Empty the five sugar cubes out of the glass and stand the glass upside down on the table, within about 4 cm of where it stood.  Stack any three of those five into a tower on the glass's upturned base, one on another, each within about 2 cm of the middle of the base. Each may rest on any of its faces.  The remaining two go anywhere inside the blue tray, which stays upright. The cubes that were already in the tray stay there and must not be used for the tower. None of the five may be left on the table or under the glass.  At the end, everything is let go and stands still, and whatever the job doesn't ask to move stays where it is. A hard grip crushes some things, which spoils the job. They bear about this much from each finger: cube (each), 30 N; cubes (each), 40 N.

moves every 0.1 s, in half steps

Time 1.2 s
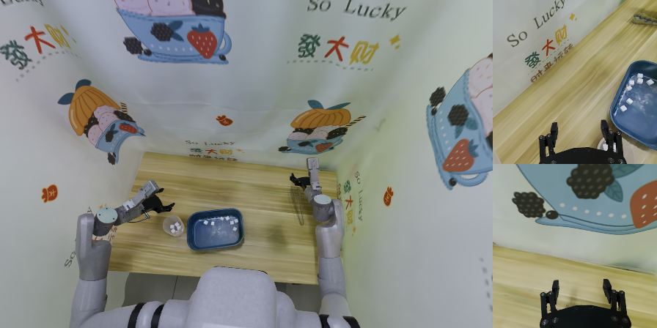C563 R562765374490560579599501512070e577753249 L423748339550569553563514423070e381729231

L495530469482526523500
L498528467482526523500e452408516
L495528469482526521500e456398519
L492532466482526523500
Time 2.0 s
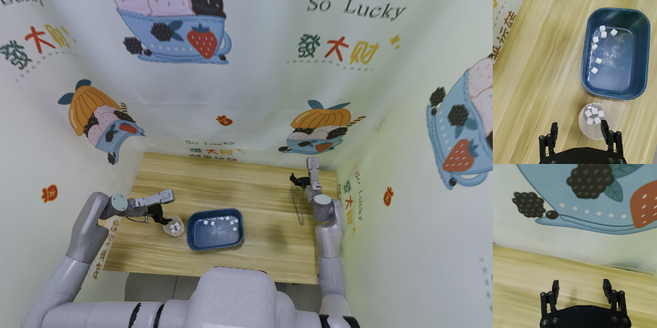C563 R562765374490560579599501512070e577753249 L422758327540589520530508405070e370700240

L496518479489516514500
L498518479487516514500
L499512486492510509500
L498510489495508507500
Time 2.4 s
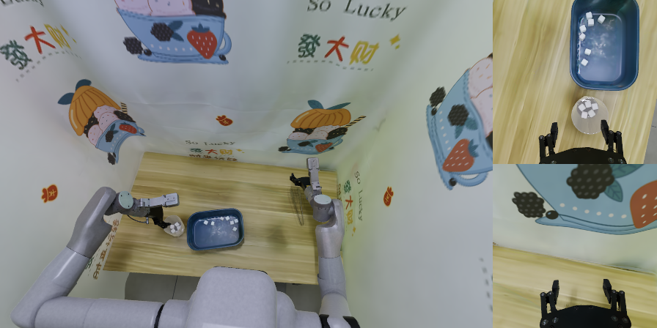C563 R562765374490560579599501512070e577753249 L422760324535593512520505402070e370692244

L498510487495508507500
L498510487493510507500
L498510487493510507500
L498510487492508509500
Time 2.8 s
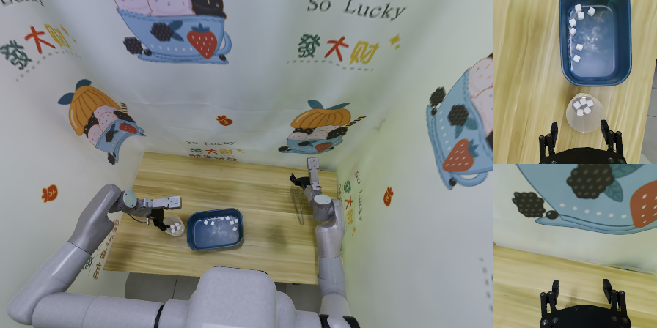C563 R562765374490560579599501512070e577753249 L422762322531595505514501401070e370687247

L499508492495506505500
L499504496
hold
hold
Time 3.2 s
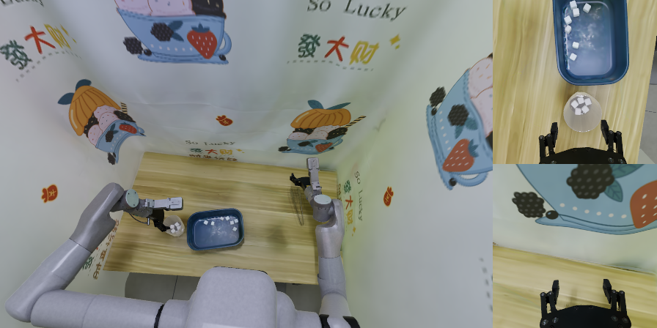C563 R562765374490560579599501512070e577753249 L422762321529596504512500401070e371685248

hold
Le500500500
L494500499500498502500e500500498
L490500500e499502496
L488500500500496500500e499504492
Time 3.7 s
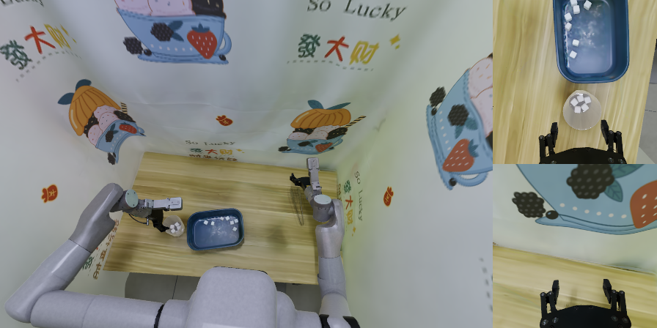C563 R562765374490560579599501512070e577753249 L420763321528596503513500401070e370685248

L486500501500494500500e498506489
L484500501500492500500e498510489
L484500501500492500500e498512489
L484502501500494500500e498514489
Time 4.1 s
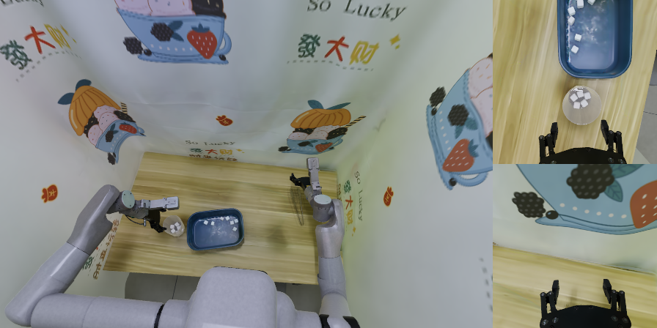C563 R562765374490560579599501512070e577753249 L417763320528596504517499402070e370687246

L487500504500494500500e497516491
L491502504500494498500e499520494
L495504503500494498500e499522496
L500512498496494497500e500516500
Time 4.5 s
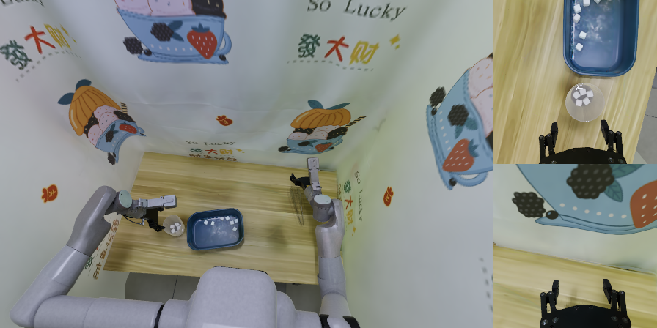C563 R562765374490560579599501512070e577753249 L416764321529596505521499402070e370691245

L504512501e501516506
L506510503e502526511
L510514502496502499500e502538513
L515514505e505544519
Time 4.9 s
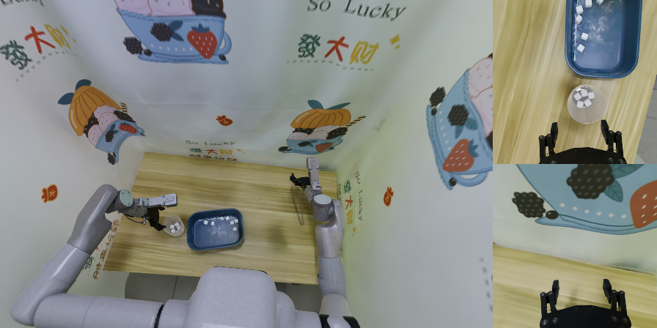C563 R562765374490560579599501512070e577753249 L416764323529596505522499402070e370690246

L519512507494504501500e506550523
L523512508495504503500e507552528
L521508508497506504500e506552523
L514500511499506504500e506548521
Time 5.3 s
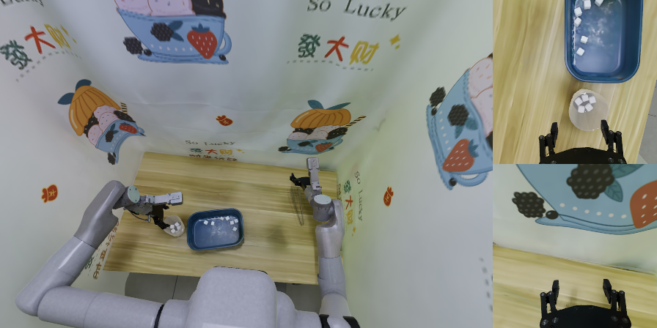C563 R562765374490560579599501512070e577753249 L420765324527596502519497402070e371691252

L512496514499506506500e506546521
L510494514499506506500e506544521
L508494514501504506500e507542518
L504492513501504506500e505538515
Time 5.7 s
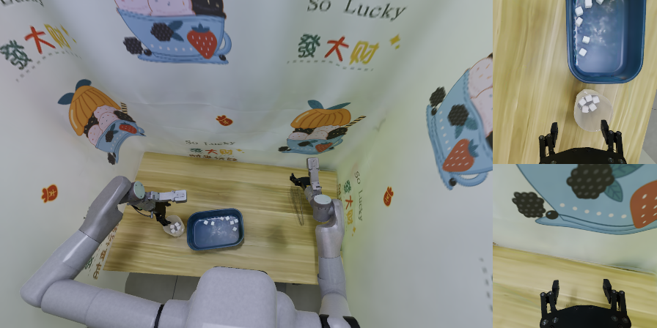C563 R562765374490560579599501512070e577753249 L421764327523597501515498401070e372691256

L503492509499504506500e504536513
L503494509e504534511
L503496507501502504500e503532507
L501498504e502532502
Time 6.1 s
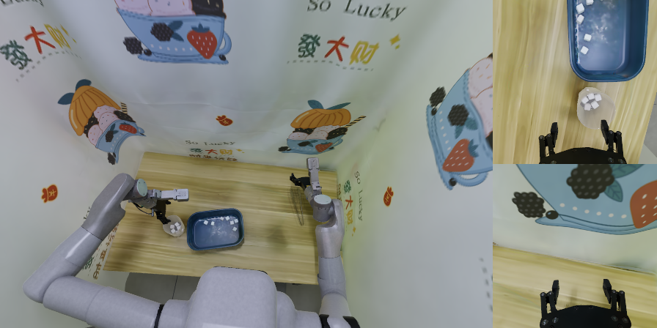C563 R562765374490560579599501512070e577753249 L421763329519598501514498401070e373691258

Le500532500
Le500532498
Le500532498
Le500532498
Le500532498
L500500500e500500500
L496498499e500498498
L494498501e498496498
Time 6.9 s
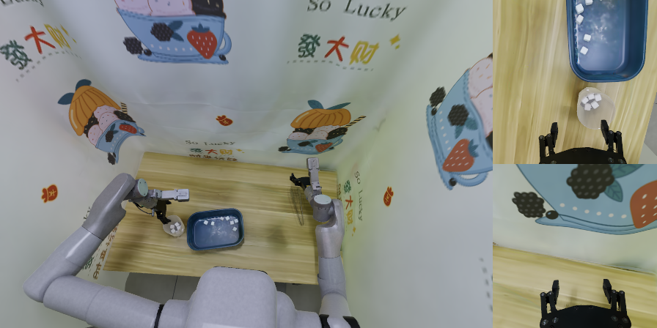C563 R562765374490560579599501512070e577753249 L421763328519598501513498401070e373690258

L490496500500498502500e499494496
L486496499e499494494
L482496501502496502500e497492491
L480494500502496502500e498490489
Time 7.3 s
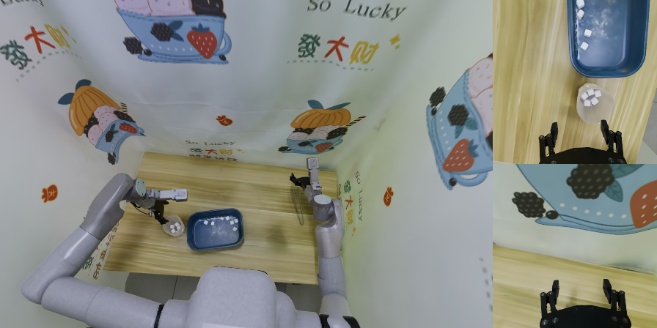C563 R562765374490560579599501512070e577753249 L418763328517598501515498401070e372689257

L480492500501496504500e498490489
L478492500501494504500e498490489
L474494499502494502500e497490485
L472494499502494502500e497490483
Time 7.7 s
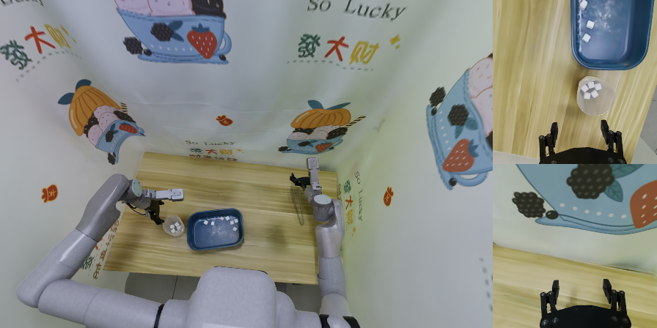C563 R562765374490560579599501512070e577753249 L414762327515599502518499402070e372687255

L472492499504494503500e497490483
L472492497504492503500e495492481
L474492497502492500500e495494481
L476494498502492500500e497496483
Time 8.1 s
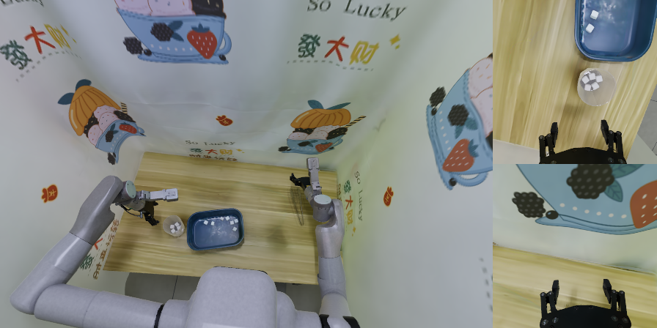C563 R562765374490560579599501512070e577753249 L409761326513599503523500403070e371686252

L474496495502492500500e497498481
L477498494502492498500e496500479
L481498494502492498500e497502481
L487500496501492496500e497506483
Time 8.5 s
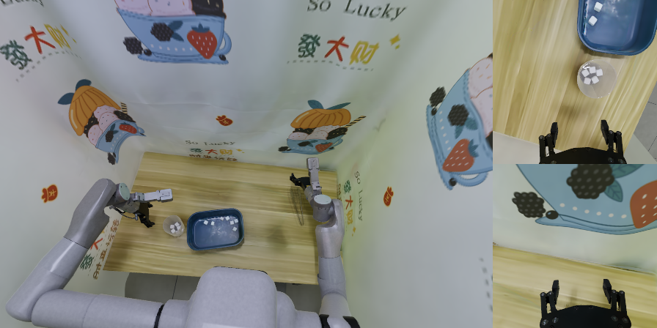C563 R562765374490560579599501512070e577753249 L404761325513599504528500404070e370686248

L491502496501494494500e497508485
L495506495501494494500e497510485
L499506496501494494500e499512486
L504506499501496494500e498514489
